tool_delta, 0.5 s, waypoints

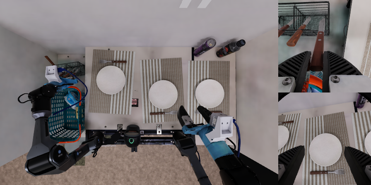R 229 458 -64, -14 74 66, 98 20 -1, 79. L -433 667 98, -12 90 42, 99 6 14, 17. Camera 761, 1 100 2, 100 -1 0

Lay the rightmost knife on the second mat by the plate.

R506435553511478525486 L481549433527507509483
